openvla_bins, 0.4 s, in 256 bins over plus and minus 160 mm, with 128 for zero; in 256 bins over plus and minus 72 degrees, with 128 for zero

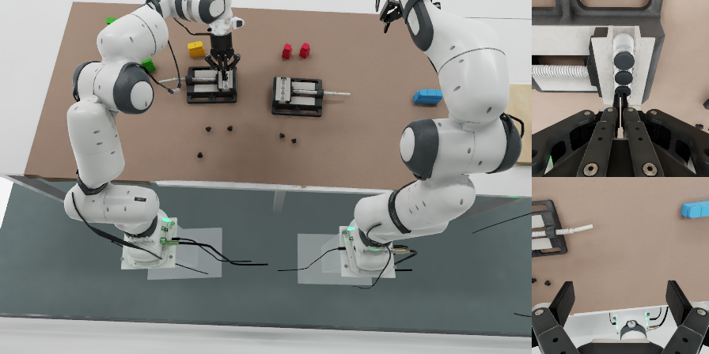R 400 -428 1008, 0 38 92, 99 14 -6, 88. L -156 -376 1272, 0 73 68, 100 -2 3, 4. Camera 1177, 1 -31 -95

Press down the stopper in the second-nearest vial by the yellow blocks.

128 128 128 128 128 128 254 128 124 115 128 128 128 98
